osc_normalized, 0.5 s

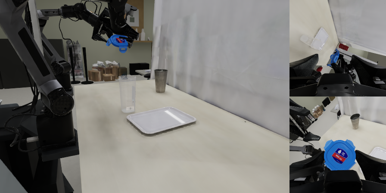R 252 -66 330, 25 75 -62, 72 -57 -39, 88. L 242 73 371, 53 -71 -47, 44 -24 87, 98. Camera 48 -833 323, 36 88 -29, 93 -38 0

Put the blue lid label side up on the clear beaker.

[0.110, 0.088, -0.424, -0.518, -0.033, 0.136, -0.67, 0.160, 0.104, -0.326, 0.404, -0.404, 0.016, -1.00]
